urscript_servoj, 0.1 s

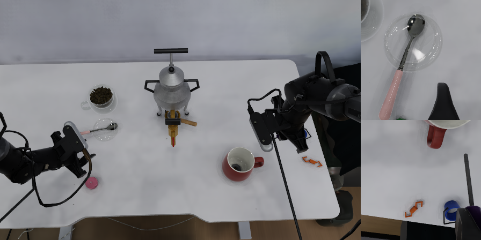R joints 11 100 -55 -13 46 -83, 305 -276 216, 9 -14 -99, 97 25 5, 11. L joints 12 127 -34 49 -41 21, 334 259 90, 49 -41 -76, -79 -57 -20, 44. Camera -1 0 850, 49 -2 -87, -4 -100 1
servoj([0.1862, 1.7477, -0.9527, -0.2240, 0.8066, -1.4471]) # right
rq_move(226) # right
servoj([0.2126, 2.2182, -0.5862, 0.8546, -0.7105, 0.3579]) # left
rq_move(142) # left

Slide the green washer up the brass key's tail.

rq_move(255) # right
servoj([0.3932, 2.3333, -0.6549, 1.0714, -0.8233, 0.3001]) # left
rq_move(139) # left
